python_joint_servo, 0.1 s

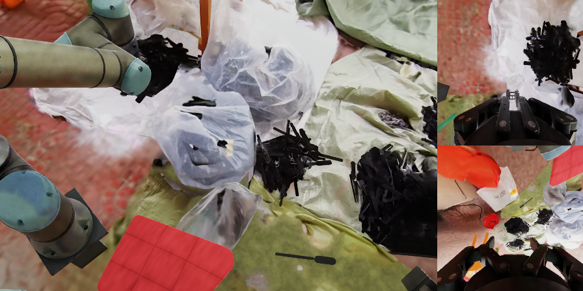R joints 45 -128 111 -95 -71 -40, 369 -342 593, 47 0 -88, 1 100 0, 87. L joints 101 -84 129 -135 -90 82, 383 499 222, 0 0 -100, 94 33 0, 15. Camera 119 -177 1101, 32 37 -87, 75 -66 0
right.servo_j([0.790, -2.232, 1.939, -1.654, -1.241, -0.691])
right.gripper.move(0.087)
left.servo_j([1.766, -1.470, 2.255, -2.356, -1.579, 1.439])
left.gripper.move(0.015)

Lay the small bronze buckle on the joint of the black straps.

left.servo_j([1.634, -1.578, 2.254, -2.247, -1.580, 1.232])
left.gripper.move(0.000)
